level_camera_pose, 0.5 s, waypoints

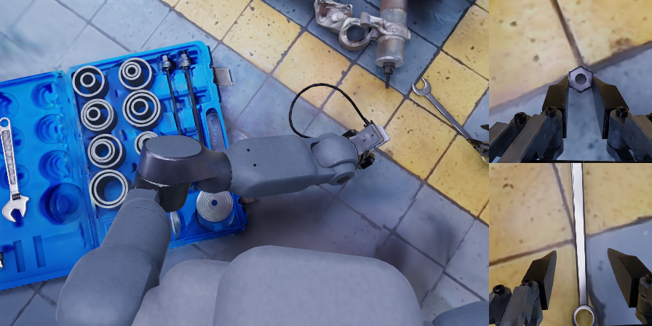R 552 1383 291, -32 87 38, 76 0 65, 49. L 299 1416 270, 42 87 26, 53 0 -85, 20. Camera 1442, 0 99 16, 100 0 0
R638846323468587538576500565049 L575854318542587526553500415020

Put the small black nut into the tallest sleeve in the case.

R638846323468587538576500565050 L545827312533591526562500421000
